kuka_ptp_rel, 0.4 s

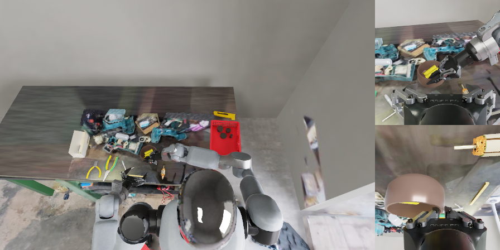R joints -13 91 -61 67 -134 22 16, 413 345 67, 5 79 -61, -100 7 1, 11. L joints 128 -71 -74 -135 -29 30 31, 304 337 186, 79 -24 -57, -27 -96 2, 102. Camera -91 34 1313, 53 2 -85, 2 -100 -1

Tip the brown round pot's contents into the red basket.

R: PTP_REL {A1 4.39, A2 -6.24, A3 3.85, A4 11.52, A5 3.58, A6 7.48, A7 -0.60}
R: GRIP(0.0)
